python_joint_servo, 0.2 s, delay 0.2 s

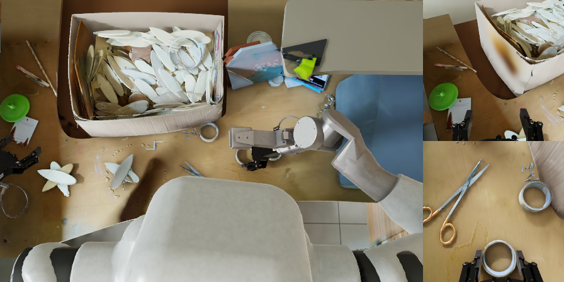R joints 17 53 -48 -119 0 38 56, 273 -83 24, 1 50 -86, 100 -1 0, 51. L joints 57 23 -58 -119 -26 21 -56, 261 450 140, 77 -30 -57, -36 -93 -1, 70. Camera 52 6 1021, 25 0 -97, 1 -100 0
right.servo_j([0.289, 0.923, -0.829, -2.069, -0.009, 0.669, 0.974])
right.gripper.move(0.051)
left.servo_j([0.988, 0.409, -1.004, -2.077, -0.453, 0.365, -0.975])
left.gripper.move(0.070)

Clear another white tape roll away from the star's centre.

right.servo_j([0.449, 0.882, -0.873, -2.064, -0.030, 0.652, 1.170])
right.gripper.move(0.010)
